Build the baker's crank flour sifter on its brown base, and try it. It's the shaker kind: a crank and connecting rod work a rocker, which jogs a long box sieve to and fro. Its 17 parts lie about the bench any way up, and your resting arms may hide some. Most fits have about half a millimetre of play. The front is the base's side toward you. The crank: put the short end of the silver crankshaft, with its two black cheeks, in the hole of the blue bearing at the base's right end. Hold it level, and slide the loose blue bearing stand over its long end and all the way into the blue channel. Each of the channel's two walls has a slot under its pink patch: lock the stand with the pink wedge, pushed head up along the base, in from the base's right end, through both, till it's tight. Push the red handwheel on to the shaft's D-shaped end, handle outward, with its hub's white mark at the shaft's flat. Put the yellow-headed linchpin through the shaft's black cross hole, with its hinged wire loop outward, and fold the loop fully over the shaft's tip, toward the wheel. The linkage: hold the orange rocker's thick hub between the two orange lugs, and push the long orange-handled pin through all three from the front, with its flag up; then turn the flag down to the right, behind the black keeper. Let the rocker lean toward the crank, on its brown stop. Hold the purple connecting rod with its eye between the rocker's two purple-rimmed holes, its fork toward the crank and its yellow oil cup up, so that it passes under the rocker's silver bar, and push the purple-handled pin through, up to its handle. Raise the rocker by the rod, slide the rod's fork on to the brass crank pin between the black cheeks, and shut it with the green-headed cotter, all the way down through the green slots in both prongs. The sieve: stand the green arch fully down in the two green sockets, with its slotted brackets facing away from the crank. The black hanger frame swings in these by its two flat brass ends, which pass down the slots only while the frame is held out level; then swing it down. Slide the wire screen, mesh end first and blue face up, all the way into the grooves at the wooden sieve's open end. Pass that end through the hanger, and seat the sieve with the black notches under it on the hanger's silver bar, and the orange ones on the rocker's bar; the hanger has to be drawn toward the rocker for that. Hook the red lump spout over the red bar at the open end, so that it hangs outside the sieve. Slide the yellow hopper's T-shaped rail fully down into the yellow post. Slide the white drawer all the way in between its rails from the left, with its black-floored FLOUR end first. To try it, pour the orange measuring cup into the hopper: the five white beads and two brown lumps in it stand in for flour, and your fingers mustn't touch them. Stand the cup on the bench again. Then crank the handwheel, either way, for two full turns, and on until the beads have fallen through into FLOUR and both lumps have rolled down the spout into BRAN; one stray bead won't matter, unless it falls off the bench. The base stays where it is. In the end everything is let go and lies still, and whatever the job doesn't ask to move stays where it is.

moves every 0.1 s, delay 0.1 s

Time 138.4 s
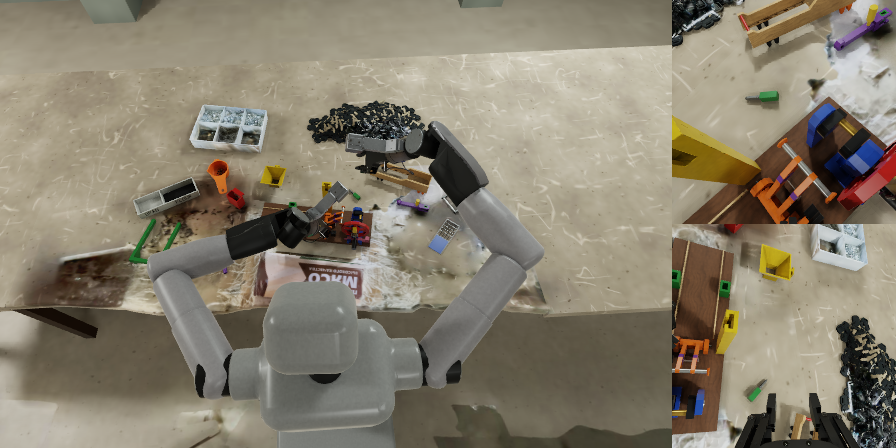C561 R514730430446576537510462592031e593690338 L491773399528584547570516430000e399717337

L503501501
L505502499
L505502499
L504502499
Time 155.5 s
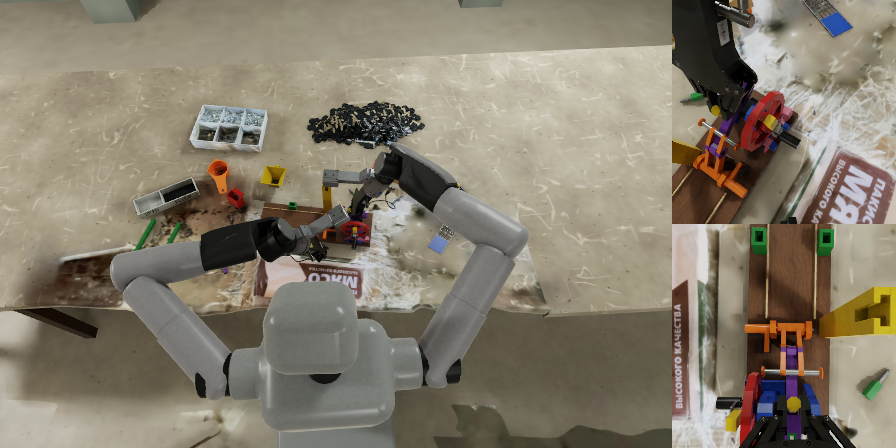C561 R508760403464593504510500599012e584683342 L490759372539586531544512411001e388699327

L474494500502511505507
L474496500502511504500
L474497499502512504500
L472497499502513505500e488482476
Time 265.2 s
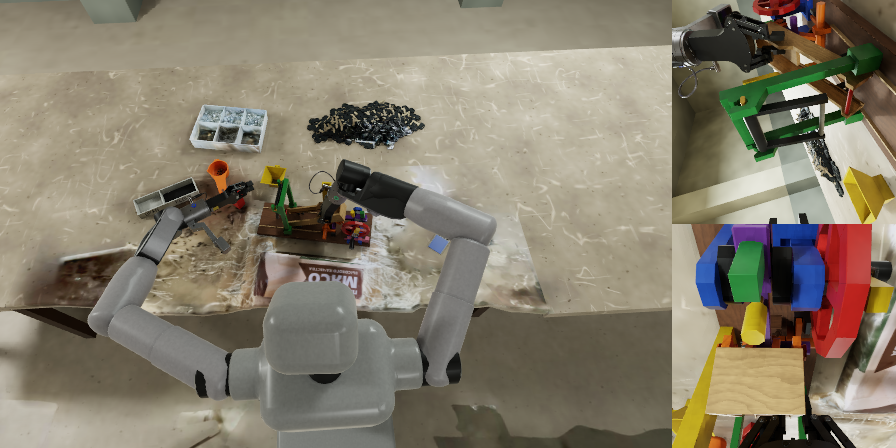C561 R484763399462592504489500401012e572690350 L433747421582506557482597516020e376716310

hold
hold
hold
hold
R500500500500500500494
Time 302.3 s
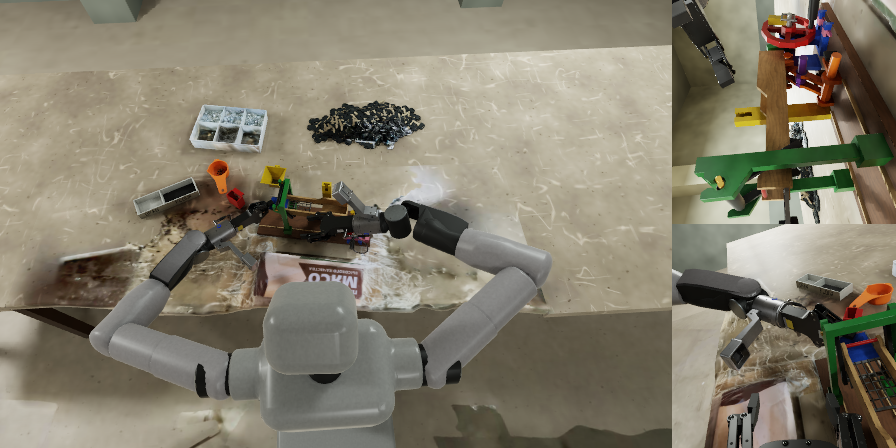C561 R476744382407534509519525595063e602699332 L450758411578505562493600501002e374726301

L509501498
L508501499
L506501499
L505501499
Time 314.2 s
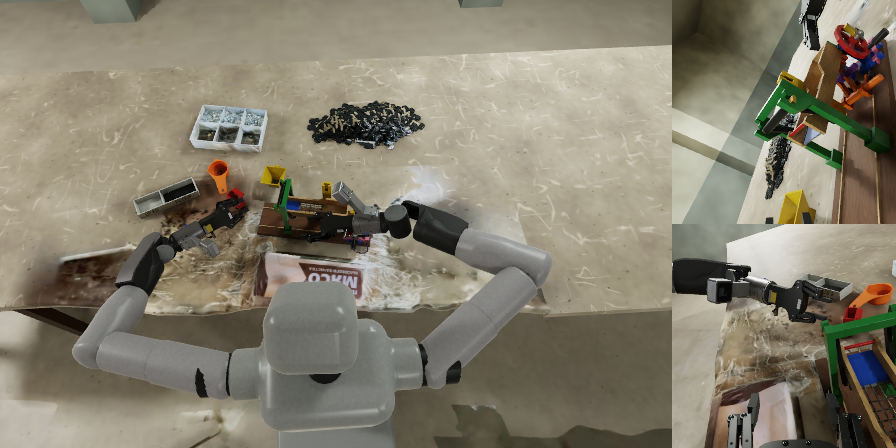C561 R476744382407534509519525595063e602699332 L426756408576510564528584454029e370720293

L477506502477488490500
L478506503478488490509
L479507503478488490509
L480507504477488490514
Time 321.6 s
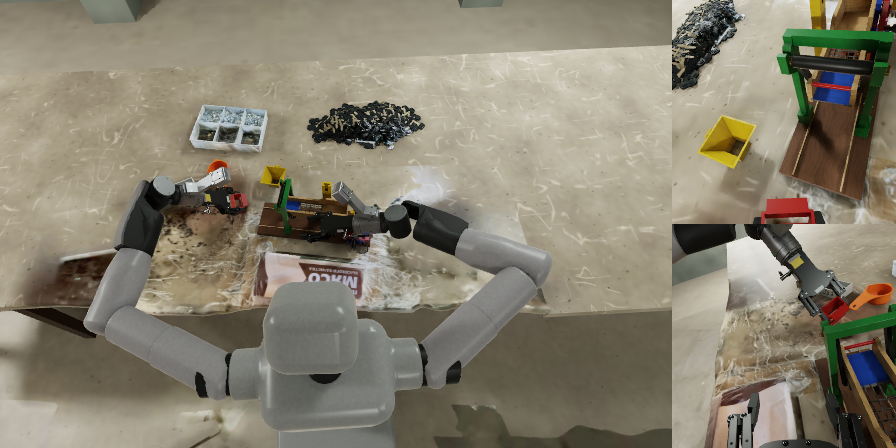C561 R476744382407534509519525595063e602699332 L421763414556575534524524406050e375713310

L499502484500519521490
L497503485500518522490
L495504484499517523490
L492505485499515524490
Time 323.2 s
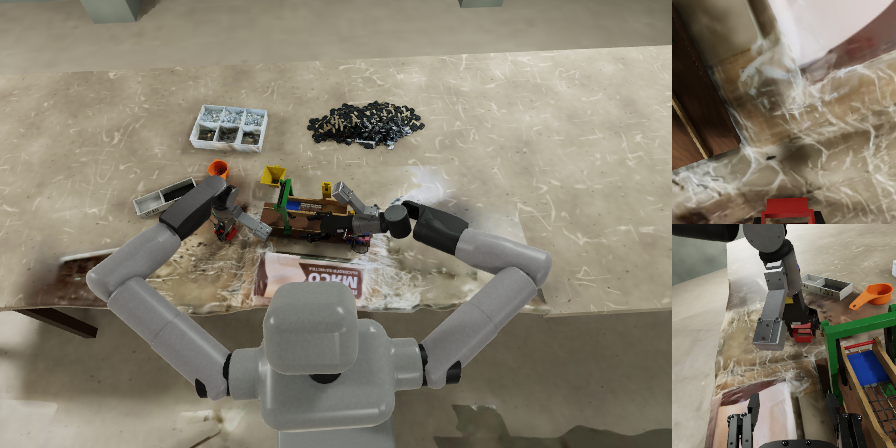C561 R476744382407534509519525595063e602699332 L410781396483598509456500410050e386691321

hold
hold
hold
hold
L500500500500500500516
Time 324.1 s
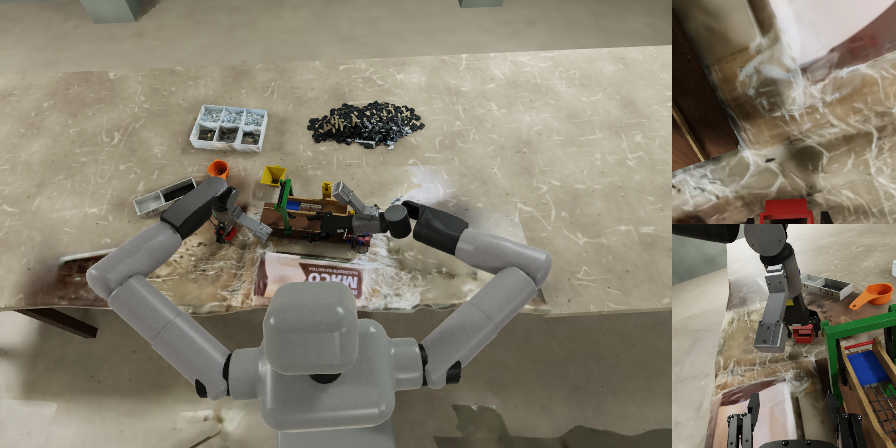C561 R476744382407534509519525595063e602699332 L409782396482598509456500410064e387689322

L504485500
L505476501
L506471500e503483494
L507468500e503481493
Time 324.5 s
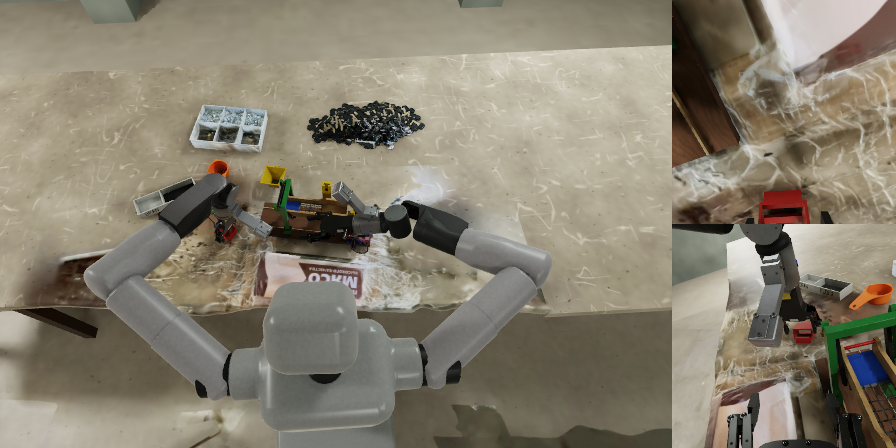C561 R476744382407534509519525595063e602699332 L411776395482598508457499410064e387687320

L505467500
L504479501
L503491503
L502498502
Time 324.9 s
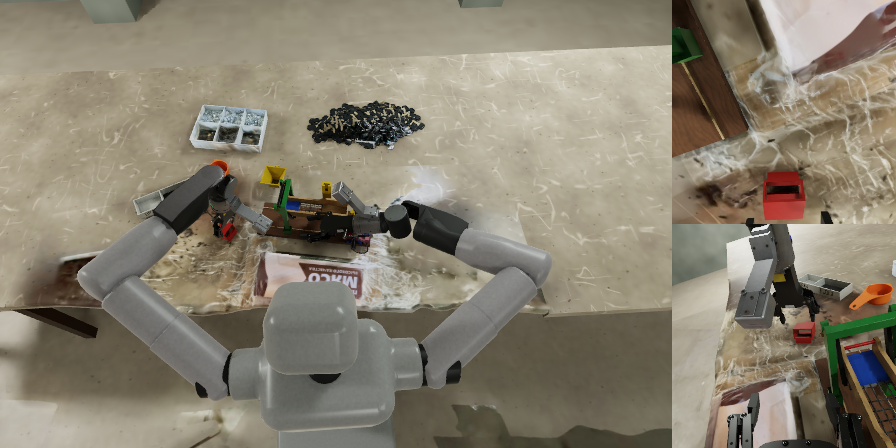C561 R476744382407534509519525595063e602699332 L412767395482598509457500410064e388682319

L502498501
L501498501
L501498501
L501498501
L501498501
L501498501
L501498501
L501499501
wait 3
L500492499500497497500
L499485497501494495500
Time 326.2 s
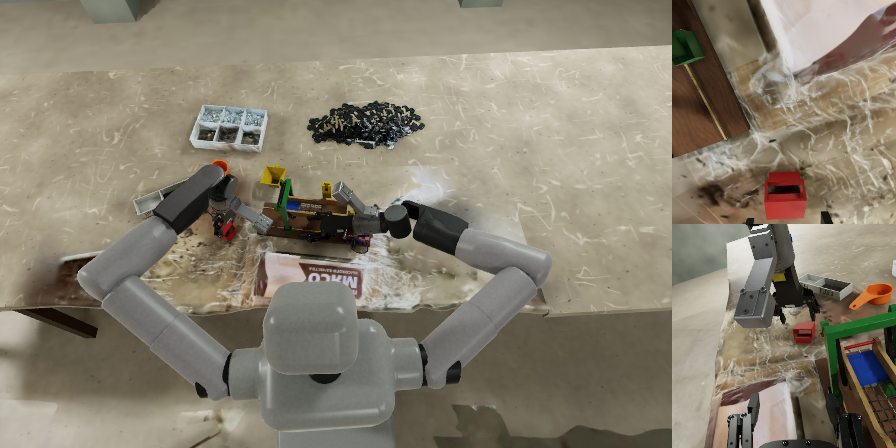C561 R476744382407534509519525595063e602699332 L413766395483598508457500410064e387682318

L494484496502488489500
L492487493502483483500
L488491493502478480500e478509472
L487494494502477480500e478513471
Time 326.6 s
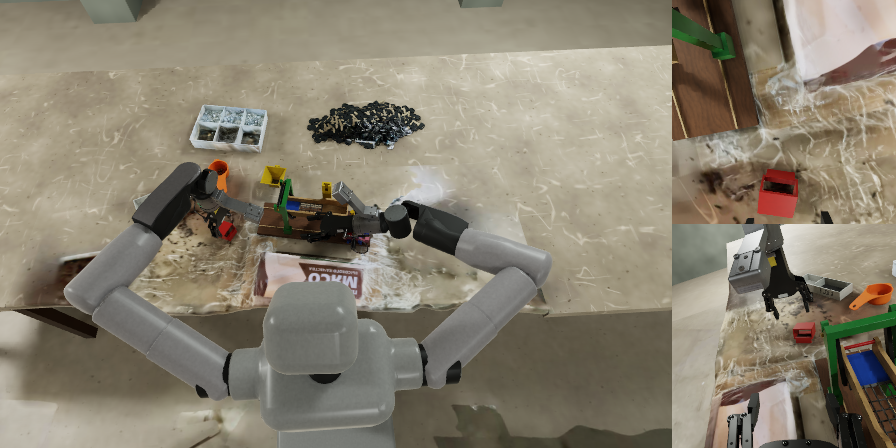C561 R476744382407534509519525595063e602699332 L411761392500600509476509403064e381684311

L484498493502477480500
L486500493502477479500
L487502492502477479500
L488503493502478479500
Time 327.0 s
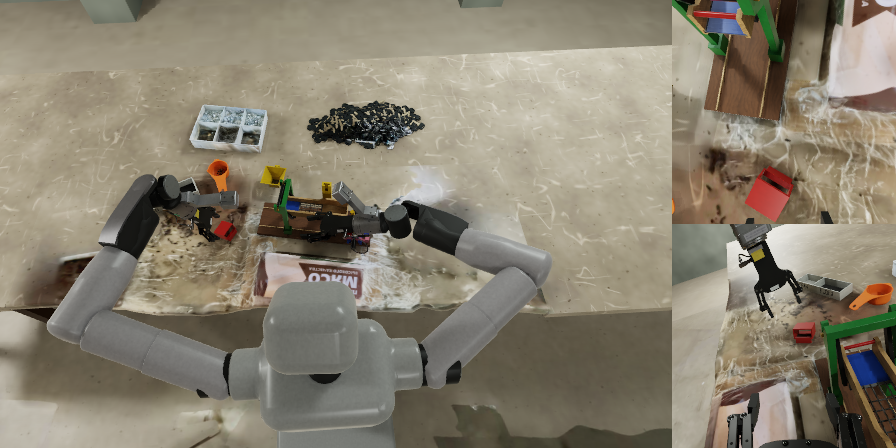C561 R476744382407534509519525595063e602699332 L407760389525595517512514402064e373692298

L488505493502478479500
L488506493501478479500
L489507493501478479500
L488508494501477479500
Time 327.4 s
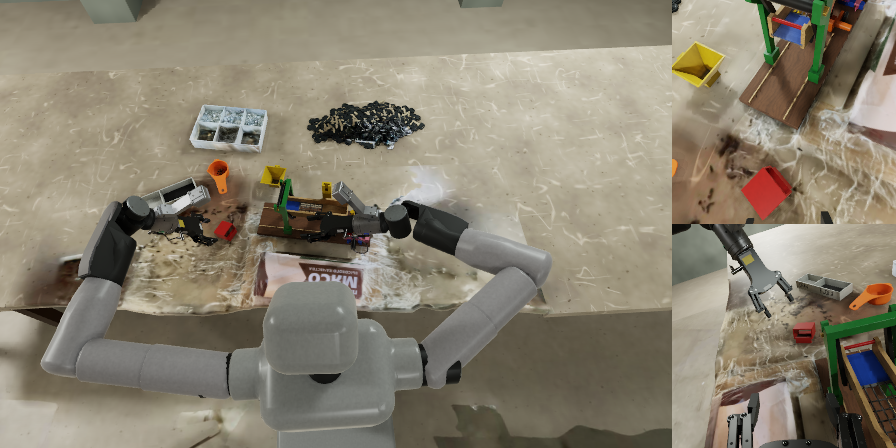C561 R476744382407534509519525595063e602699332 L403761387545583532546509411064e369703284

L489510493501477479500
L489511494501478479500
L491513494501478479500
L491514496500478479500
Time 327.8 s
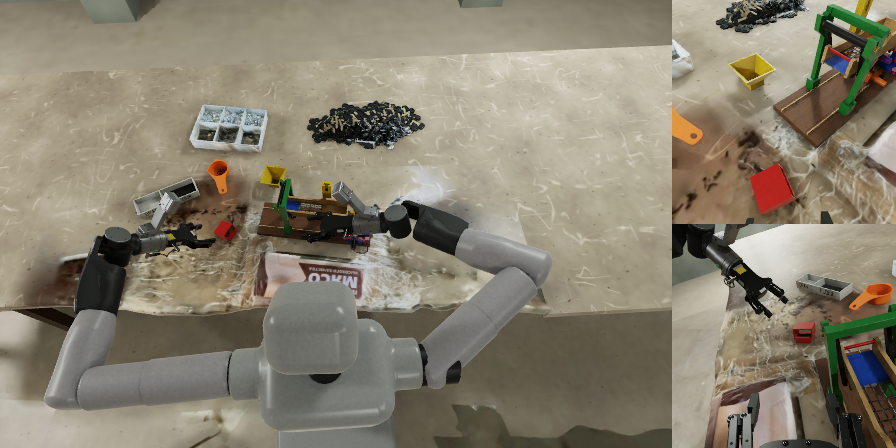C561 R476744382407534509519525595063e602699332 L399763386555566552572494431064e368713271

L495516498500479480500e504508477
L497517501501480482500e503502483
L502520502499487488500
L506519505498493492500
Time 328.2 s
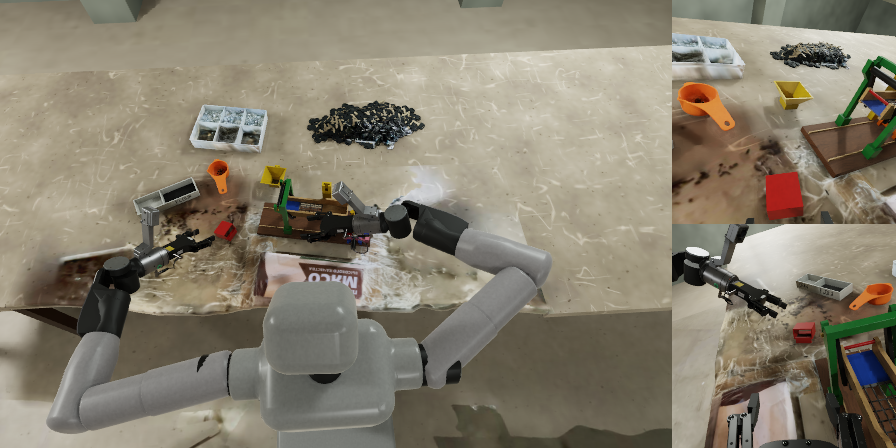C561 R476744382407534509519525595063e602699332 L397768387553548570585474454064e370716262

L506511505499497497500
L502507500
L501502499
L500502499
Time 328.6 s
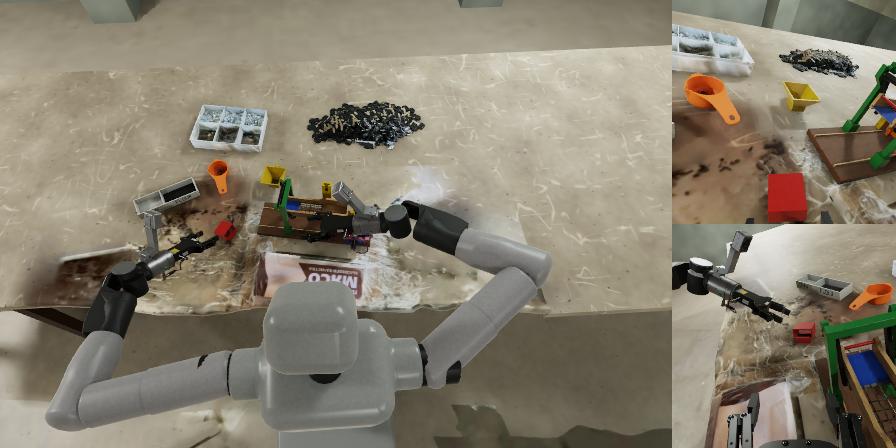C561 R476744382407534509519525595063e602699332 L398771389552546572585469458064e369716264

L500502499
L500502499
L500502499
L500502499
L500502499
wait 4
L503503504
L507506508
L510508511
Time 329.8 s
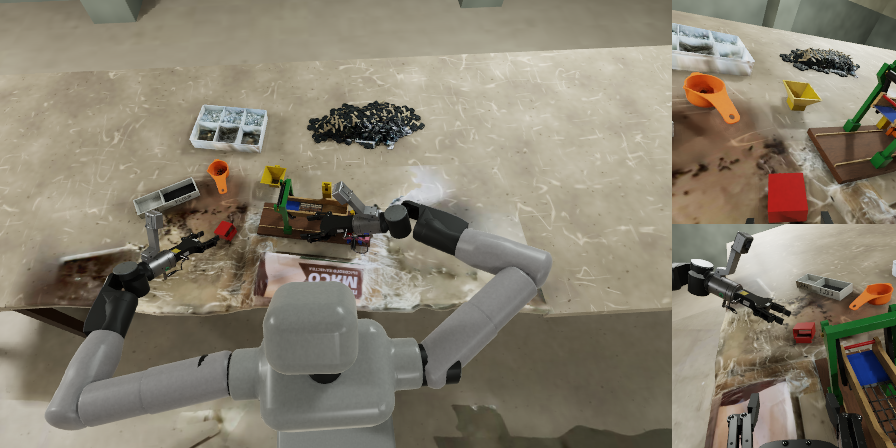C561 R476744382407534509519525595063e602699332 L399772390552547572586469458064e369715265

L512510513
L512511514499500501500
L512511513
L510509511499500501488
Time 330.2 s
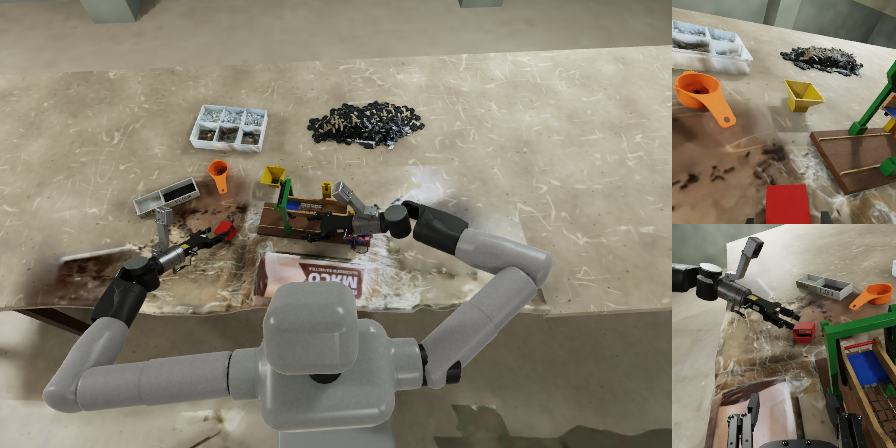C561 R476744382407534509519525595063e602699332 L403775395551547572586470459064e368712273

L508508510499500500488
L506506508500500500492
L505506506
L503503503
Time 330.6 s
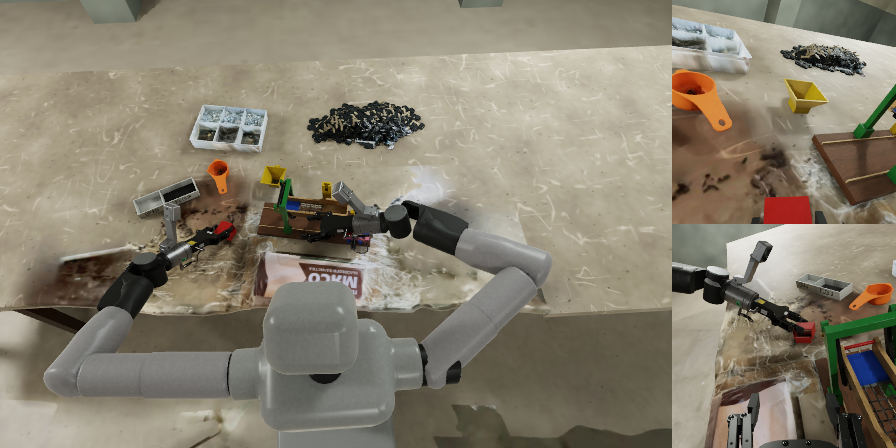C561 R476744382407534509519525595063e602699332 L406778399551547572586470459053e368710279

L501501502e500504501
L499500501500500500491e500505499
L499502500499500500491
L499502499499500500495
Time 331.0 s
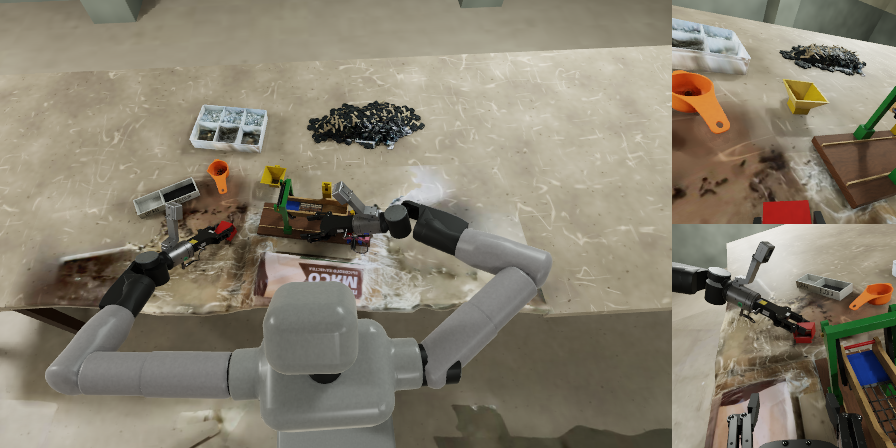C561 R476744382407534509519525595063e602699332 L407779400551547572586470459048e368710280

hold
hold
hold
L500500500500500500460
L500500500500500500460
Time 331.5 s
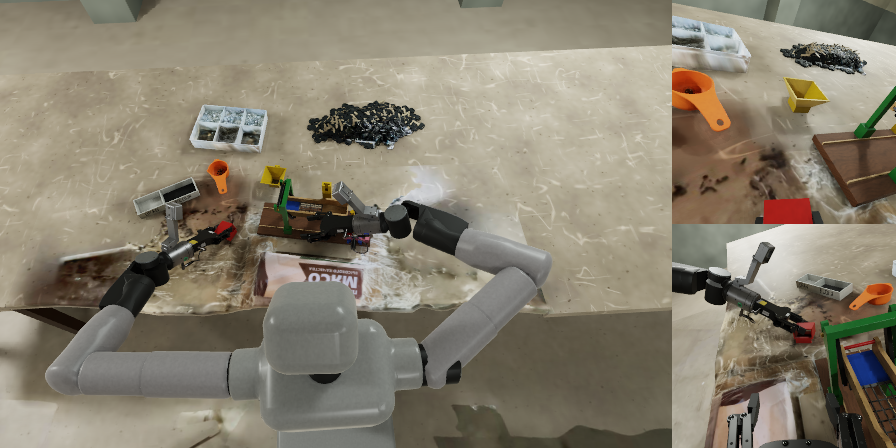C561 R476744382407534509519525595063e602699332 L407779400551548572586470459047e368710280

L500500500500500500460
hold
hold
hold
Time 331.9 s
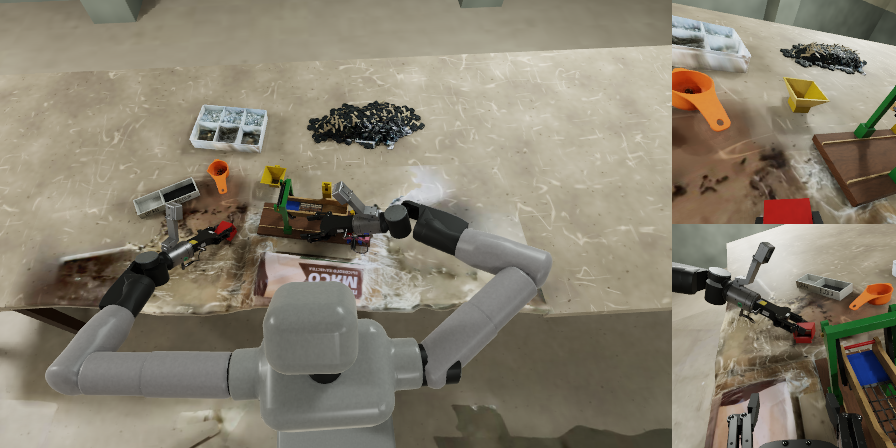C561 R476744382407534509519525595063e602699332 L407779400551548572586470459046e368710279

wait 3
L500493500
L500486500
L500479502
L500476503
L500477502
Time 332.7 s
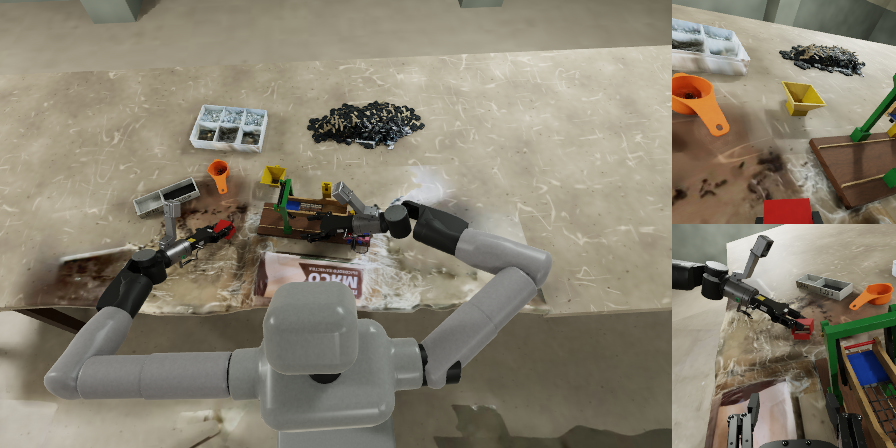C561 R476744382407534509519525595063e602699332 L406774399551549571586469459046e368710277

L500480502
L501488502
L501494502
L501498501
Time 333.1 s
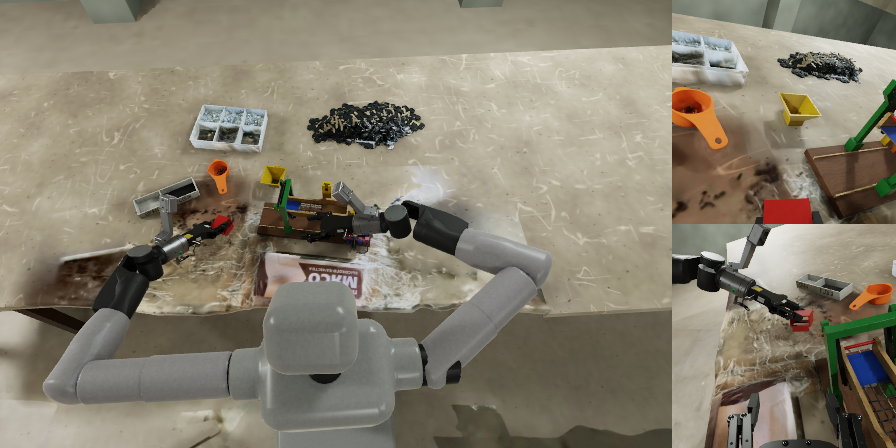C561 R476744382407534509519525595063e602699332 L406769399551548571586470459046e368711275

L500498501
L500498501
L500498501
L500498501
L500498501
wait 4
L501489505500500499490
L502479510499499498490
L504464521499499495490
L505456529499498493490
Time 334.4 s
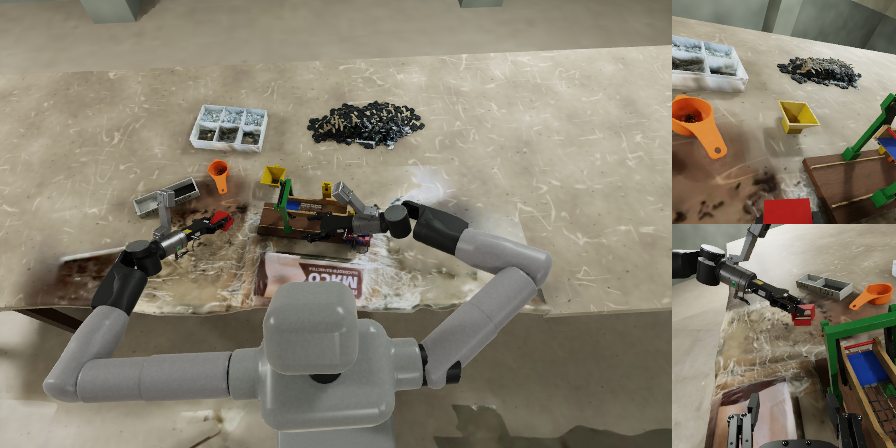C561 R476744382407534509519525595063e602699332 L407763402552547571585467460046e368710277

L507449537498498491490
L509448540497498490490
L511448543497497488490
L512450543496496486490
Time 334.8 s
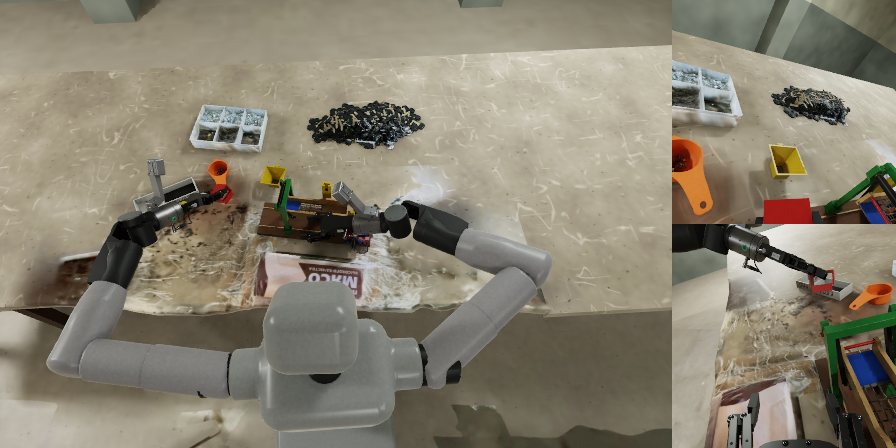C561 R476744382407534509519525595063e602699332 L409743417556542571581452465046e369705289

L516454542494495482490e512496539
L520456541493494478490e513501538
L525474529492494475490
L526488518492495476490
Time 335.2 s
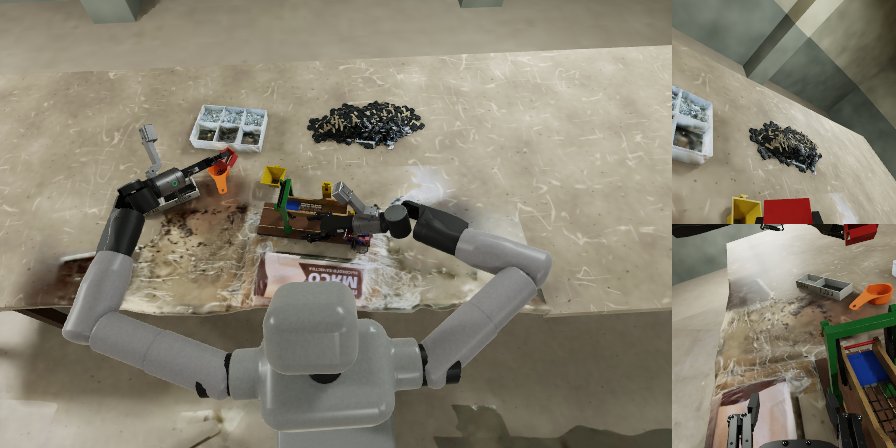C561 R476744382407534509519525595063e602699332 L415725432560532573568431474046e373703302

L520503506493496482490
L516509499495497487490e498532499
L514512494496497489490
L512513492496498488490
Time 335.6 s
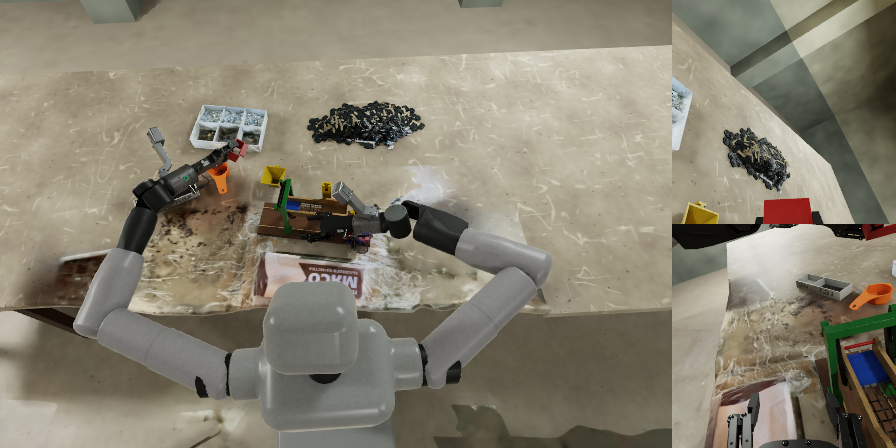C561 R476744382407534509519525595063e602699332 L423722436563521575548414484046e374708306

L512517489496498489490
L513520487496498489490
L518526482495498488490
L519530479495497487490
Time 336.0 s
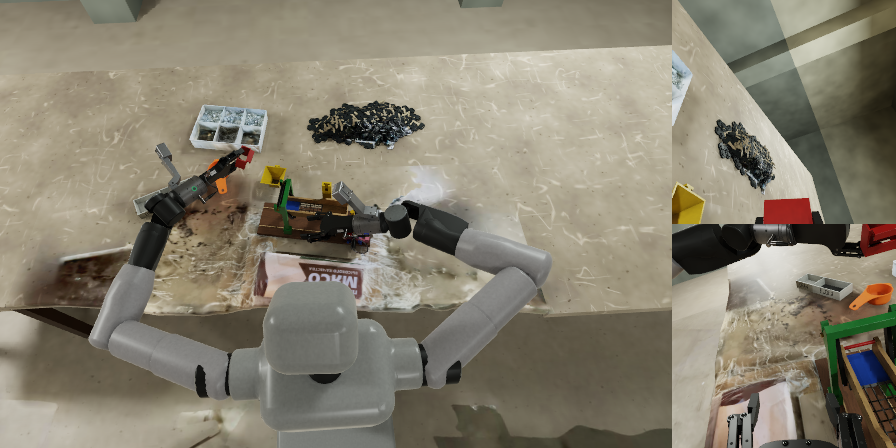C561 R476744382407534509519525595063e602699332 L427727433563514577535407488046e374724303

L522539471495497486490
L525546465494498486490
L527550462494499488490
L526547463495498489490
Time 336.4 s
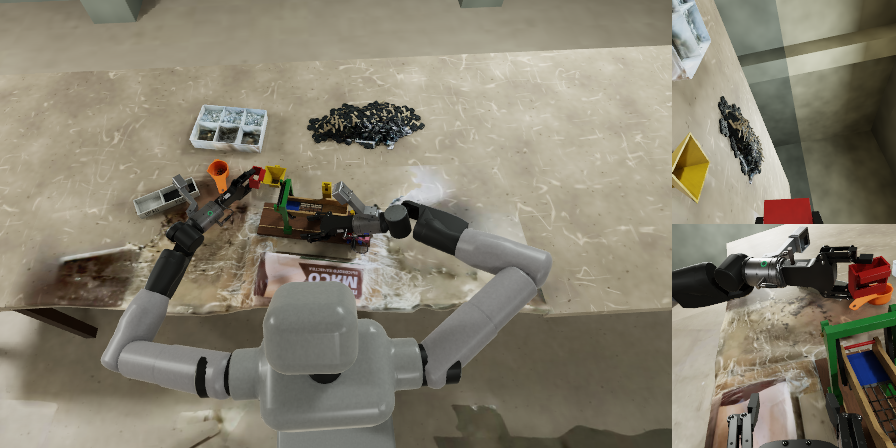C561 R476744382407534509519525595063e602699332 L437741422561505579515401495046e376739292

L524538471496499493490e509525476
L523529478497500496490e514530482
L512513489498500497490
L505505495
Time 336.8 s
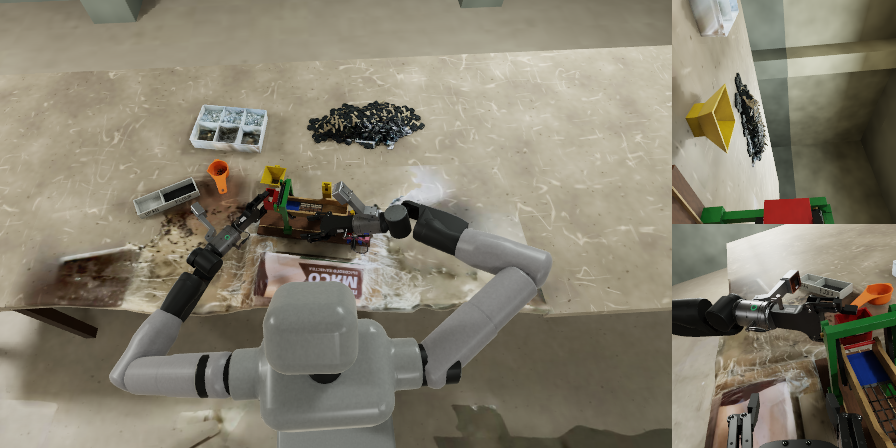C561 R476744382407534509519525595063e602699332 L445753413560503580507400498046e378747284

hold
hold
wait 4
L503501499
L507501498500499501490
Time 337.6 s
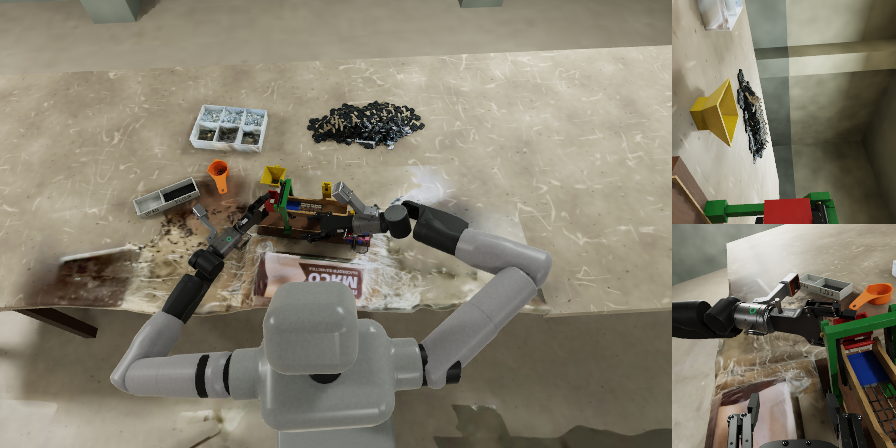C561 R476744382407534509519525595063e602699332 L446754412560503580506400499046e379748283

L510502497e510516496
L511502495500499500490e513520494
L506500498
L502499499
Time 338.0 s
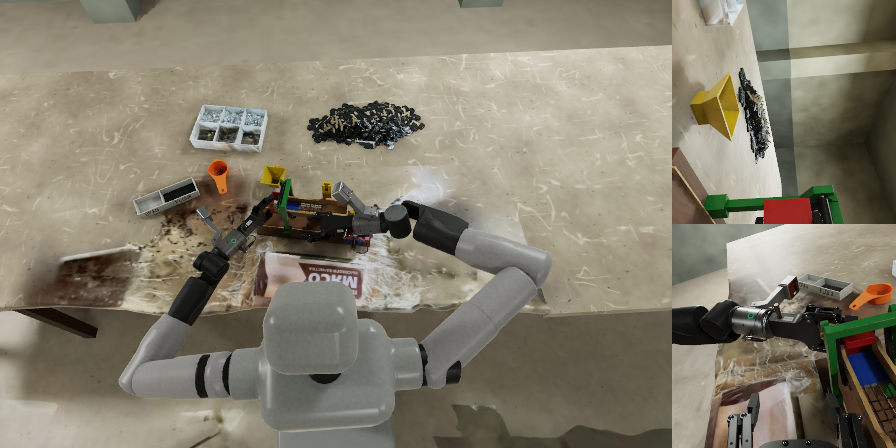C561 R476744382407534509519525595063e602699332 L450755411559504581507400500046e381752282

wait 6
L500501500
hold
L500503500
L500504500e512515496
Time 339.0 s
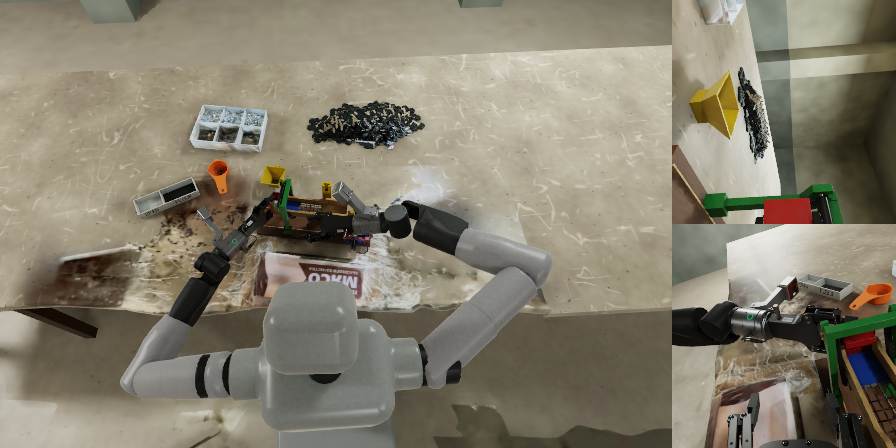C561 R476744382407534509519525595063e602699332 L450755411558503581507400499046e382754281

L500504500e514518496
L499503501
L499504501
L500505500
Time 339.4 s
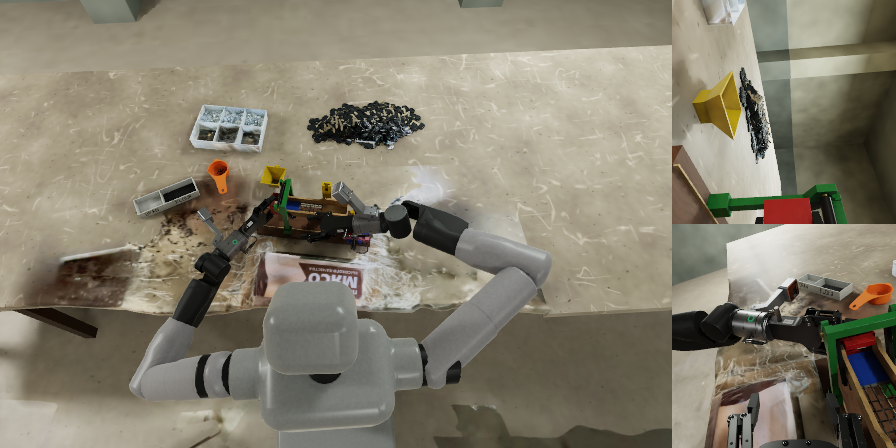C561 R476744382407534509519525595063e602699332 L450756411558504581507400499046e386758280

L501505500e511512497
L501504500e510512498
hold
hold
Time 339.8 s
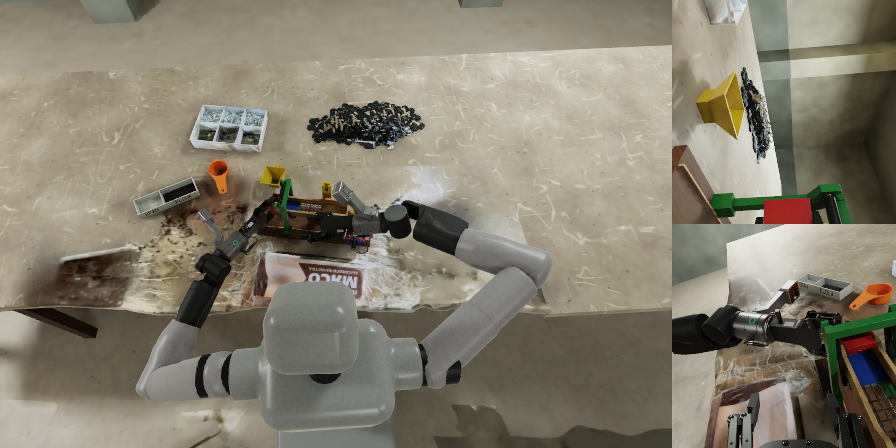C561 R476744382407534509519525595063e602699332 L450757411558503581507400499046e388760280

hold
hold
L500501500500500500516
L501501500500500500516
L500501499500500500514
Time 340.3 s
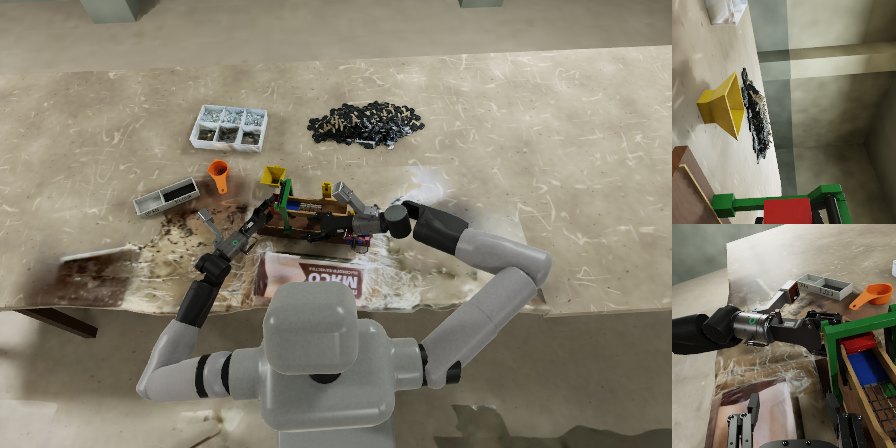C561 R476744382407534509519525595063e602699332 L450758411558503581507400499052e388761279

L499500498e507508496
L496499494e507508492
L494498492
L491499488
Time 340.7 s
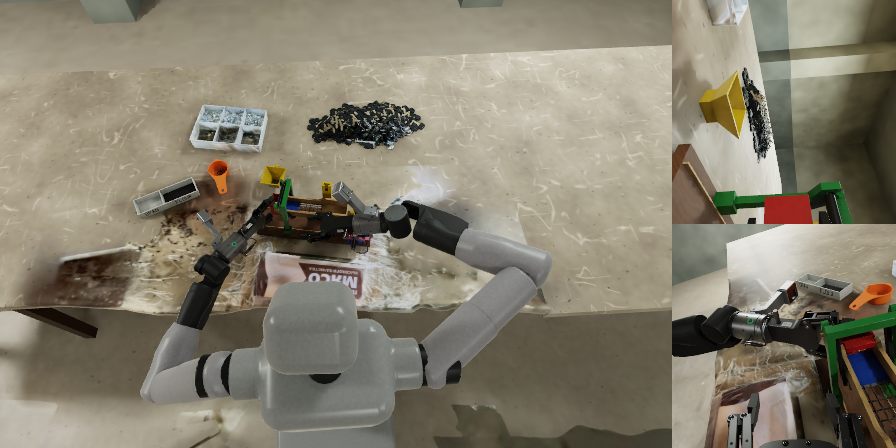C561 R476744382407534509519525595063e602699332 L449758409558504581507400499061e390762277

L489499485
L488500483e500499480
L488500482e503501479
L492500490
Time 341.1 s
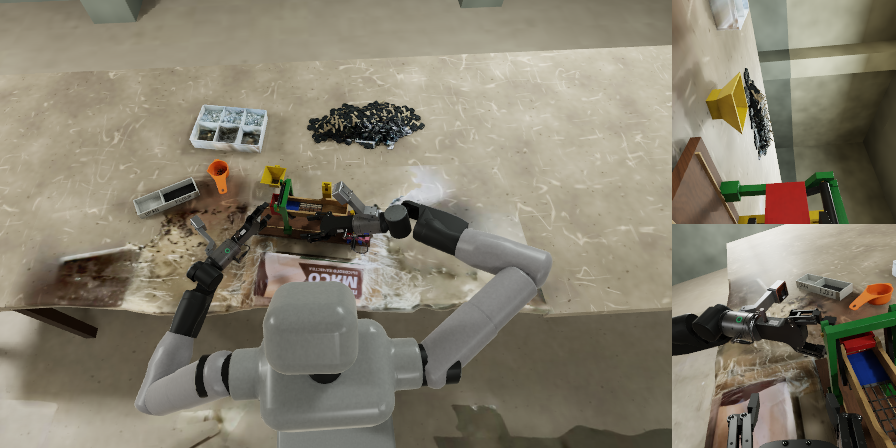C561 R476744382407534509519525595063e602699332 L445757403558504581507400499061e389761272

L497500497
hold
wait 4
L495495498501500504492
L490490497502501508492
